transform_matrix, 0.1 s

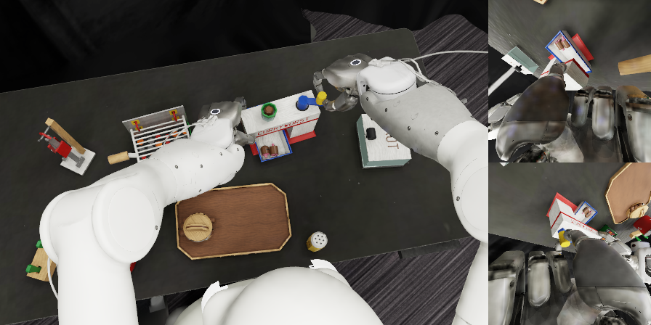R 595 -175 170, -2 18 -98, -99 -11 0, 14, tips -38 -90 196, -37 -114 199, -17 -80 100, 3 -81 94, 21 -87 83. L 569 6 111, 8 -33 -94, 97 23 0, 59, tips -42 70 201, -42 143 201, -12 80 100, 8 81 93, 26 87 83. Camera 179 44 1070, 30 -3 -95, -9 -100 0
right matrix: 0.109 -0.994 -0.019 0.595 -0.978 -0.110 0.176 -0.175 -0.177 0.000 -0.984 0.170; gripper: 0.014; thumb: -0.038 -0.090 0.196; index: -0.037 -0.114 0.199; middle: -0.017 -0.080 0.100; ring: 0.003 -0.081 0.094; little: 0.021 -0.087 0.083
left matrix: -0.212 0.974 0.076 0.569 0.916 0.225 -0.331 0.006 -0.340 0.000 -0.941 0.111; gripper: 0.059; thumb: -0.042 0.070 0.201; index: -0.042 0.143 0.201; middle: -0.012 0.080 0.100; ring: 0.008 0.081 0.093; little: 0.026 0.087 0.083

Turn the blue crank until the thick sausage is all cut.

right matrix: 0.105 -0.994 -0.014 0.624 -0.979 -0.105 0.174 -0.169 -0.174 -0.005 -0.985 0.170; gripper: 0.000; ring: 0.003 -0.081 0.093
left matrix: -0.215 0.973 0.079 0.569 0.916 0.229 -0.329 0.008 -0.338 0.001 -0.941 0.111; gripper: 0.016; index: -0.042 0.142 0.201
